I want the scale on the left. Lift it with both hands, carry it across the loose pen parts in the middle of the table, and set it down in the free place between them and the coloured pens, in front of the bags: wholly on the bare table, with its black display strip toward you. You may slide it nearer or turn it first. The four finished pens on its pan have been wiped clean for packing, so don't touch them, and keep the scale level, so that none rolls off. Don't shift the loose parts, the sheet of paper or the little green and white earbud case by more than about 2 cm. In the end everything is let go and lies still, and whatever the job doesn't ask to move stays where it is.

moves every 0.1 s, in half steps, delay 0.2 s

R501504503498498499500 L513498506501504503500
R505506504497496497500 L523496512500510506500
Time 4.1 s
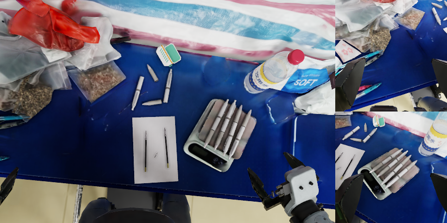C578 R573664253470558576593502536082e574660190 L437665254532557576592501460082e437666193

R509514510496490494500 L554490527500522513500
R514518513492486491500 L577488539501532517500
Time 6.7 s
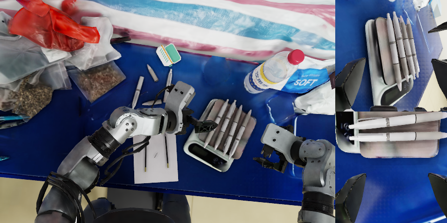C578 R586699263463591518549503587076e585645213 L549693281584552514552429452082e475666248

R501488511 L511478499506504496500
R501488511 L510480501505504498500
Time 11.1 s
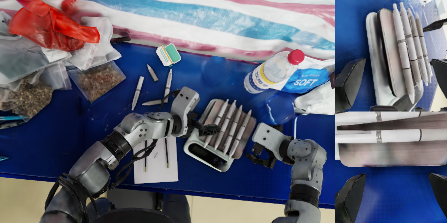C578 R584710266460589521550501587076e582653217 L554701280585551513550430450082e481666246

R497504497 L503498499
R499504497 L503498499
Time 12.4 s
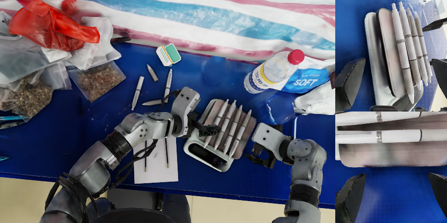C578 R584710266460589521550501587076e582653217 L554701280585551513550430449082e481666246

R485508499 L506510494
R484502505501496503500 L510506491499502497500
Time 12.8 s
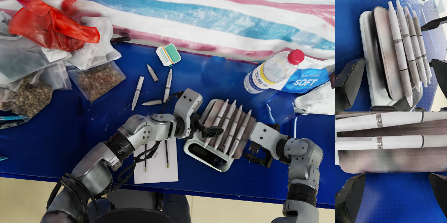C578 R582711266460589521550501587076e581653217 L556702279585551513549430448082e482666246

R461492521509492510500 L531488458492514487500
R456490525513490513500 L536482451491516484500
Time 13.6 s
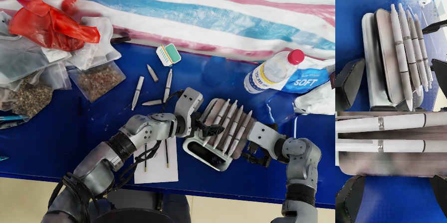C578 R581711266460589521550502587076e581653217 L556702280585551514550430449082e483666246

R457436527515490518500 L545400443492520474500
R457452526515490518500 L545416442490520473500
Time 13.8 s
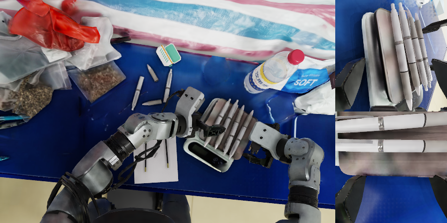C578 R581708266460589521549502587076e582652216 L556698280585551514550430449082e482666247

R455468527514490515500e503490503 L543434443489520475500
R457478526514490513500e501496504 L545446443489522475500
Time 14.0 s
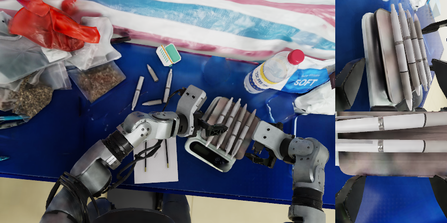C578 R581704266459589521549502587076e583650215 L556694280585551515550430449082e481666247

R457482526513490513500 L545450442489522475500
R457484527514490513500 L543452443489522475500
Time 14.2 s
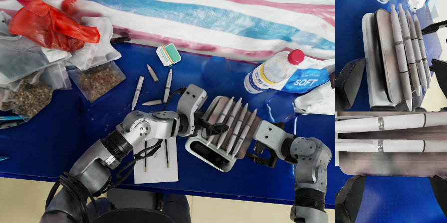C578 R581703266458588522550502587076e584649215 L556693280585550515550430449082e481665247

R457484526513490513500 L543452443489522475500
R457484526513490513500 L543452441489522475500
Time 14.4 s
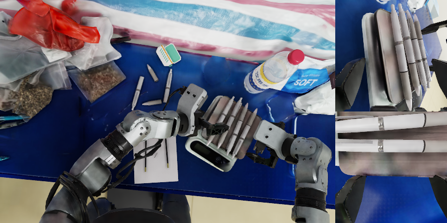C578 R581703266459588522550502587076e584648215 L556693280585551515550430449082e481665247

R457484526514490513500 L543452441489520475500
R457482526514490513500 L545452443489520475500
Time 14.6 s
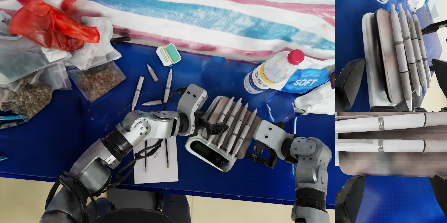C578 R581703266459588522550502587076e584648215 L556693280585551515550430449082e481665247

R457482526514490513500 L545452443489520475500
R457482527514490513500 L545452443489520475500
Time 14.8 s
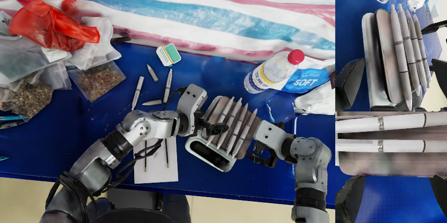C578 R581703266458588522550502587076e584648215 L556693280585551514550430449082e481665247

R459482528514490513500 L545450443489522475500
R452480528514488513500 L538450443489520475500
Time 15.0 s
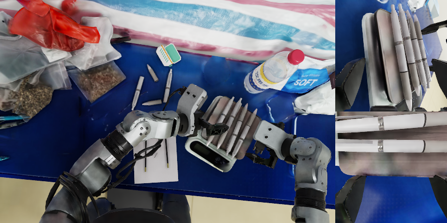C578 R581703266458588522550502587076e584648215 L556693280585551515550430449082e481665247

R447478526514488513500 L533450441489520475500
R431478527514486513500 L518450441491518476500
R419478525513484513500 L508450439491518476500
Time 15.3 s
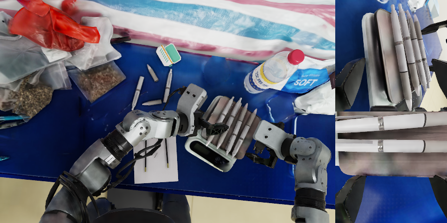C578 R581703266458588522550502587076e584648215 L556693280585551515550430449082e480666247

R404476526512482515500 L493450440491518476500
R395478523512480515500 L485452440491518476500
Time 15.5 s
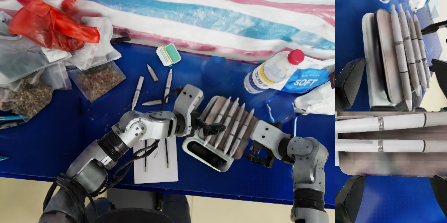C578 R578703267458588521549502587076e584648214 L553692280585551516551430450082e478667246

R381480521510480514500 L473454438491516476500
R371482519510478514500 L463452441492514474500
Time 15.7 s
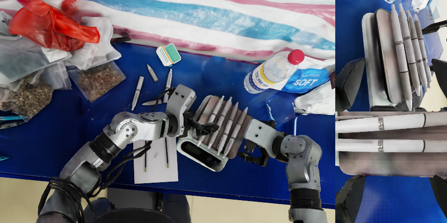C578 R574702267458588520547502588076e584648214 L548693280584551517552430451082e474669245

R363482519510476514500 L454452442492514474500
R359482515511476512500 L450452441493514472500
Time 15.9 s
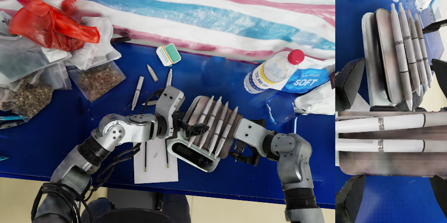C578 R567702267457588518544503590076e584648215 L541693279584551519554430452082e469671243

R356482512509474511500 L447454440493514472500e452522454
R355482510509474510500 L446454441495514471500e454518450
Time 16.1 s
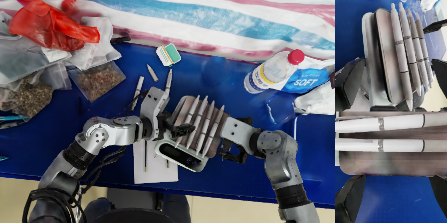C578 R559702268455588517541503591076e583650216 L533693279583552522556431454082e462673240

R357482510509474510500 L445454445495512471500
R356482508509474510500 L443456445495512471500
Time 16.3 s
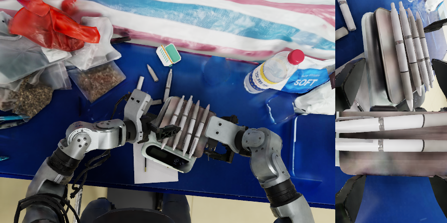C578 R550702268455588514537504593076e581651220 L523694278582552525557430457082e456674236

R356482506509474510500 L445456445494510468500
R359482505510474508500 L446458448496510469500
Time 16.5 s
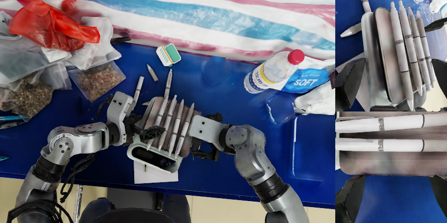C578 R541702269454588512533504594076e579654224 L514694277580553528560431459082e451675231

R360480503512474508500 L445458450496510467500
R360480503512474508500 L447458450496510467500
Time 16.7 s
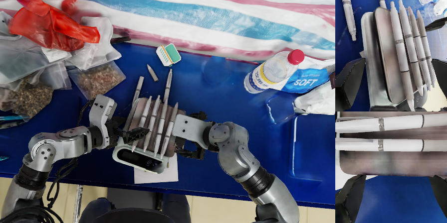C578 R531702269454588509529505596076e575656229 L504694276579553531561431461082e445673227

R360480501512476508500 L447458452498508468500e469486449
R360478501513476511500 L447458457498508468500e474486451
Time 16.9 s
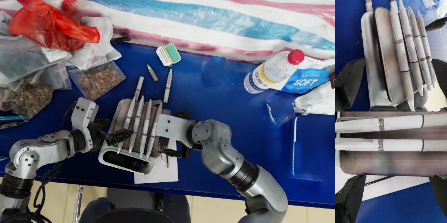C578 R522702269454588507525505597076e570658234 L495695275578552534562431464082e440671222

R365478498513476511500 L451458458498508468500
R370476498513476511500 L456460462500508468500
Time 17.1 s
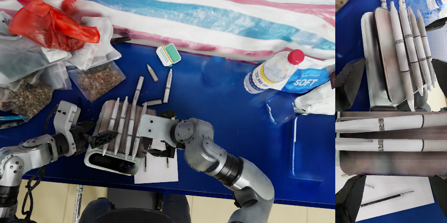C578 R513702269454589506521505598076e564660239 L485695274576552538564431466082e436669218

R377480496511476510500 L465466465500506468500
R383484496513476513500 L471472469500506468500
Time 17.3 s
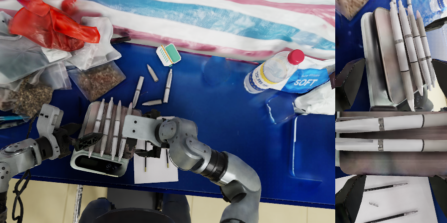C578 R505702269454589504518505598076e557661242 L477695273575552540565431468082e434667214

R393492497512478515500 L483482471500508468500
R398496495513478517500 L491492471500508468500
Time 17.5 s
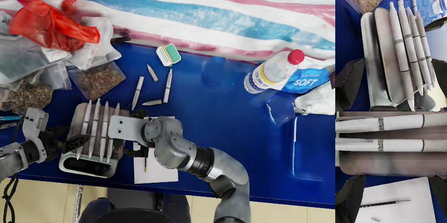C578 R498702269454589502516506599076e551661245 L470695272574552543566431469082e432665211

R408500496513478517500 L505502474500510470500
R417502495513478517500 L515512474498510474500
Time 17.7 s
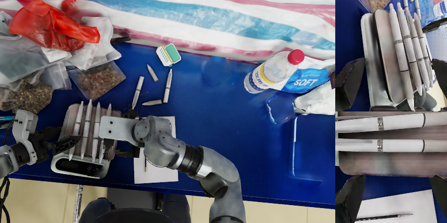C578 R493705268455589501515506599076e547662245 L465696272574550545565430470082e431663210

R429498492513480517500 L528508474496512475500
R435492493513480519500 L532502475496512475500
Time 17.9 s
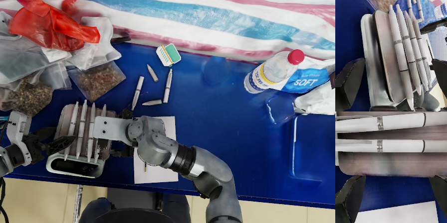C578 R491708269455589501514506599076e544663245 L462698272574549546565430470082e431663209

R439484492513482519500 L534496474495512477500
R442482491511482518500 L531496471493510478500
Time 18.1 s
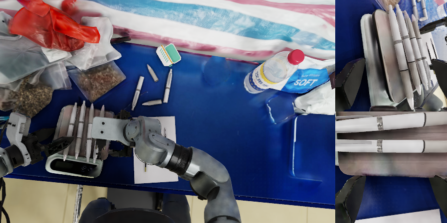C578 R490711269455589501513506599076e543663245 L461701272574549546565430469082e431664209

R451484489510484514500 L522496474493508485500
R461488491509488510500 L513498475492506487500
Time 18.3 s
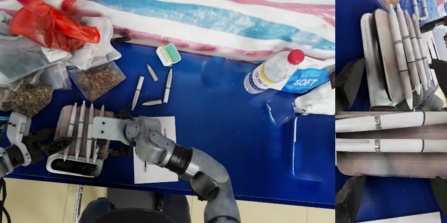C578 R490712269455589501513505599076e543664244 L461702272574548546565430469082e431664209

R471492492508490507500 L503500480492504491500
R481496494508494503500 L493502483493500496500
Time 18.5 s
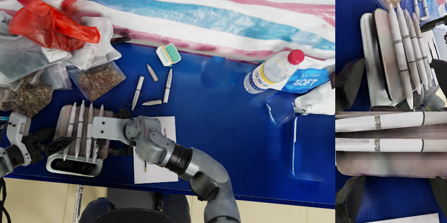C578 R489712270454589502512504599076e543664244 L461702272574549546565431469082e431664209

R488498492504496499500 L486504487492498499500
R496498492 L480504489493498502500
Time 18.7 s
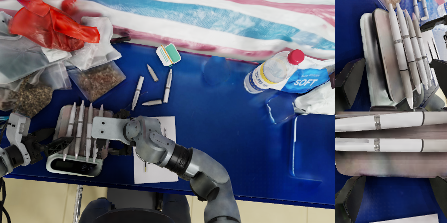C578 R489712270454589502512504599076e543664244 L461702272574548546564430469082e431664209

R494498492 L483506488493498502500
R489498490 L484506490495498502500
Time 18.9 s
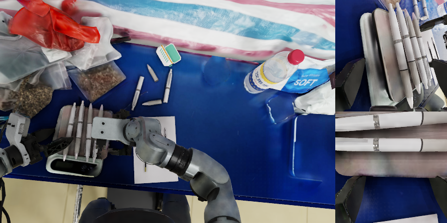C578 R489712270454589503512503599076e543664244 L461702271575548546564430469082e431664209

R488498492 L484506492495496502500
R489498490 L486506493495496502500
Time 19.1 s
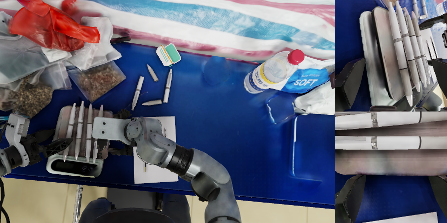C578 R490712270454589504512502599076e544664244 L461702271575548545563429469082e431664209

R488498492 L486506493495496502500
R488498492 L485504495497496503500
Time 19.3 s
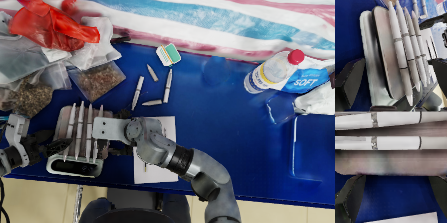C578 R490712270454589504512502599076e544664244 L461702271576548545563429469082e431664209

R489498490 L485504495
R489498490 L485504495
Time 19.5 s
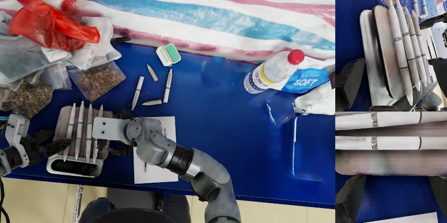C578 R490712270454589504512502599076e544664244 L461702270575548544563429470082e431664209

R489498490 L485504495
R489498490 L485504495
R489498490 L488502498
R487498489 L490500499
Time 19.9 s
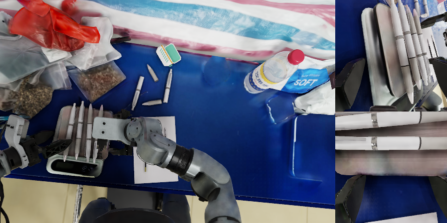C578 R490712270454589504512502599076e544664244 L460702270575549544564429470082e431664209

R487498489 L490500499
R492498493 L492500499
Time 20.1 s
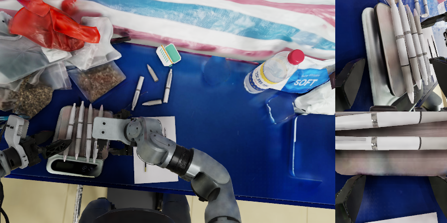C578 R490712270454589504512502599076e544664244 L460702270575549545564429471082e431664209

R492498493 L494500498
R492498493 L494500498
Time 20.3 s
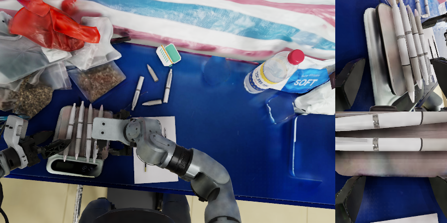C578 R489712270454589504512502599076e544664244 L459702270574549545564429471082e431663209

R492498493 L494500498
R492498493 L494500498
R492498493 L494500498
R493498496 L494500498
R493498496 L494500498
R493498496
R493498496
R493498496
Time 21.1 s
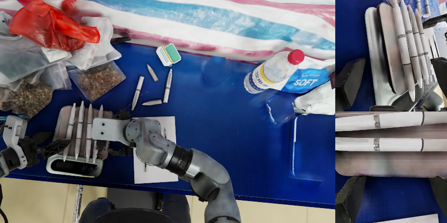C578 R489712270454589504511502599076e544664244 L459702270574550545565429471082e431663209

R495498496
R493498496
R505492491500504500500 L498496506500506500500
R520488486501508498500 L498492512500510500500
R522468486501506503500 L490478509497510501500
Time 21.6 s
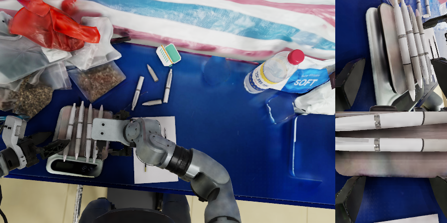C578 R489712269454589504512502599076e544664244 L459702270574549545565429471082e431663209

R519452494502502505500 L485468501497506501500
R512434496503500510506 L484446499
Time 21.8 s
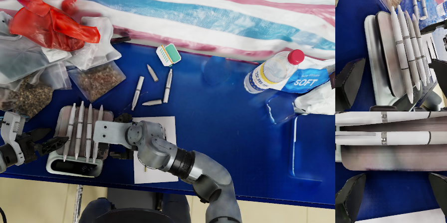C578 R491711268455589504514503599076e546665243 L458700272576549543564429469082e430662211

R508424494502498511506 L486428504
R504420495502498513500 L490424503
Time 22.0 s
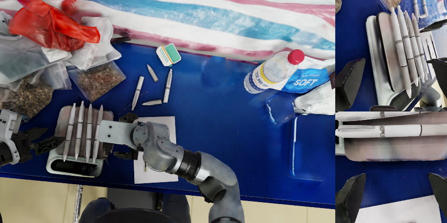C578 R494707268454589506515501599077e548664243 L456698271576551541564430469082e429659212

R503424497502498513500 L492428504
R501444496501500509500 L495446502
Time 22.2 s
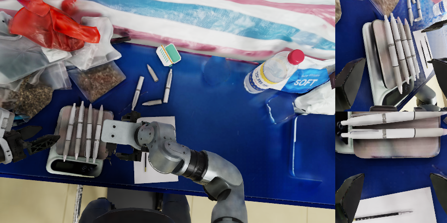C578 R495701268451587506515501599081e551662244 L455691272576550541564430469082e427656212

R501460498502500507500 L497464501
R498478499 L500482500
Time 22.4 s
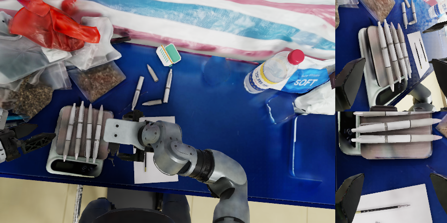C578 R496695267449586506515502599081e552661245 L454685272576550541564429469082e426654212

R497488501 L500492500
R497494503
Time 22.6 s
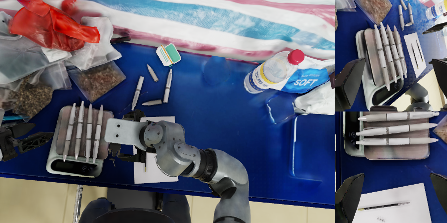C578 R496693267447585506515502599081e552660245 L454683272576550541563429469082e426653212

R497494503
R497494503
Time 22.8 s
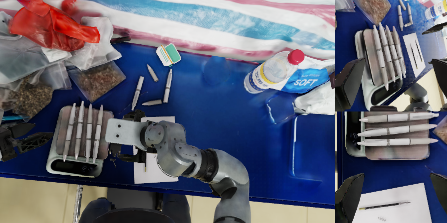C578 R496692267447585506515503599081e553660245 L454682272576549541563429469082e425652212

R497494503
R497494503
R497494503
R497496501
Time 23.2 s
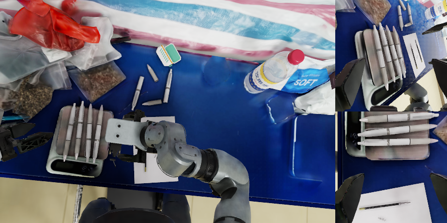C578 R496692267447584506515502599081e553660245 L454682272576549542563429469082e425652212

hold
hold
